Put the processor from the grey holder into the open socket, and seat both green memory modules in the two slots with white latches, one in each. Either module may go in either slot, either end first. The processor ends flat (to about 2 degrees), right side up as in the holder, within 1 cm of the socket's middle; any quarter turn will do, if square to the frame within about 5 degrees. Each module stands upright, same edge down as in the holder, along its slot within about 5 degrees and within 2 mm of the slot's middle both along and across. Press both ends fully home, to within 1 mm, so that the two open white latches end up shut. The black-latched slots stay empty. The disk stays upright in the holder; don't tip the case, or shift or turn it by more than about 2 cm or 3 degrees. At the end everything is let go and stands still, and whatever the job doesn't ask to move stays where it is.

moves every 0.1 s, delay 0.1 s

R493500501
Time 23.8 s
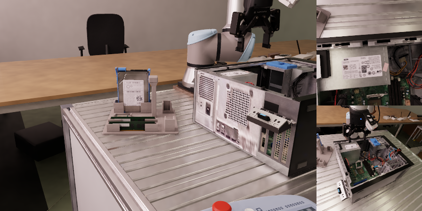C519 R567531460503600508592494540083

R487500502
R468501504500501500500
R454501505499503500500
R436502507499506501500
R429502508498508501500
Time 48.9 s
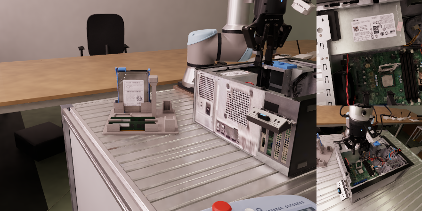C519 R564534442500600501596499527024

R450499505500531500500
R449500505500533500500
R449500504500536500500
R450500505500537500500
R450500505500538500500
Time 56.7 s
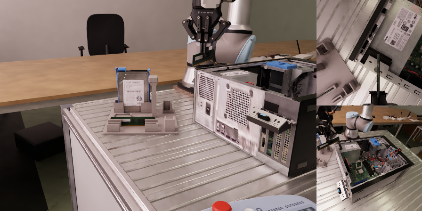C519 R535531450500600501590500456003

R547498501500462500497
R548499501500463500497
R547499501500465500497
R547499501499466500497
R547499501500469500497
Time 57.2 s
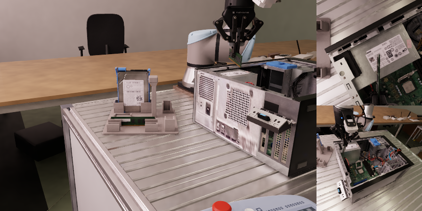C519 R556531451500600501599500511003

R547499501500471500497
R547499501500475500497
R547499501499477500497
R553499501499486500497
R558500501500493500497
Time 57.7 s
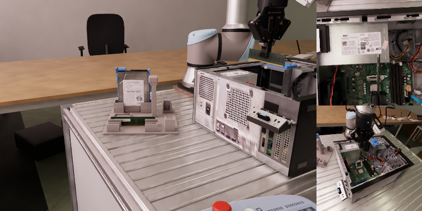C519 R578531452500600500588500548003

R559517501
R554534501
R534557501
R516567501
R501570500
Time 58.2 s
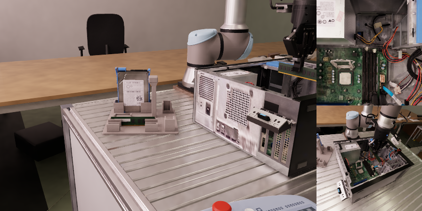C519 R597548452500600501588500548003

R500565500
R500549500
R500536500
R500521499
R500516500
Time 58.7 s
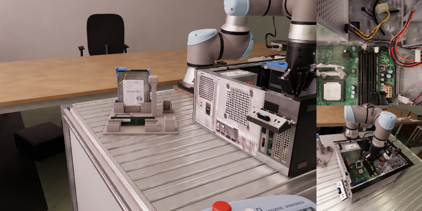C519 R597569452500600501588499548003

R500508500
R500503500
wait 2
R500500500
R500501500
R500503500
R500504500
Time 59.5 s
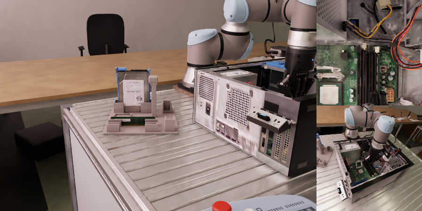C519 R597572452500600501588500548003

R500504501
R500504501
R500504500
R500504500
R500503500
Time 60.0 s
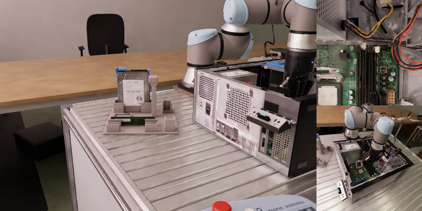C519 R597573452500600501588500548003

R500503500
R500503500
R500503500
R500502501
R500502500
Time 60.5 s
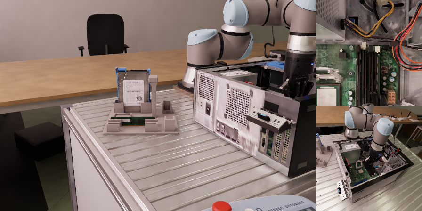C519 R597574452500600501588500548003

R500503501
R500503500
R500503500
R500502500
R500502500
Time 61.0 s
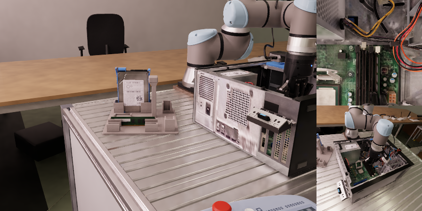C519 R597575452500600501588500548003

R500502500
R500502500
R500502500
hold
hold
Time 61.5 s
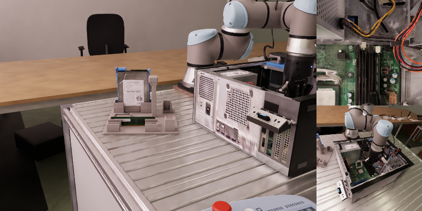C519 R597576452500600501588500548003

hold
hold
hold
hold
R500501500
R500502500
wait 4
R500501500500500500514
R500500500500500500506
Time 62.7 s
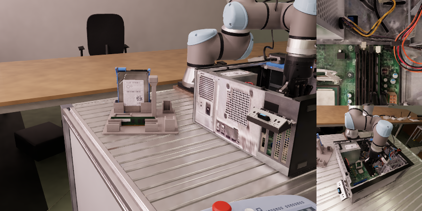C519 R597576452500600501588500548003

R500500500500500500506
hold
hold
hold
R500495500
R500490500
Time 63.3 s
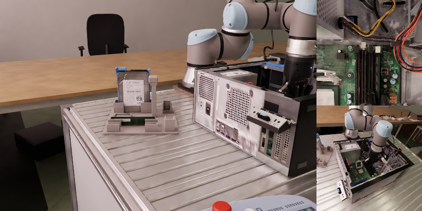C519 R597576453500600501588500548009

R500476499
R500465499
R500445499499500500515
R500434500499500500515
R495425499499500500514
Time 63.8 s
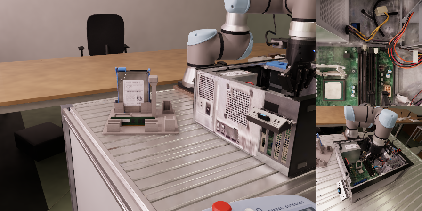C519 R597559453500600500588500548021

R489426500
R472440500500502500500
R459455502500505500500
R447477502500513500500
R445488502500519500500
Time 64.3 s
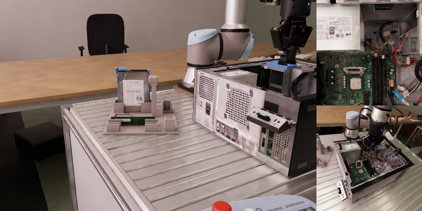C519 R584534453500600500590500543024

R444498502500526500500
R444499503500528500500
R444500503500531500500
R444500503500533500500
R444501503500536500500
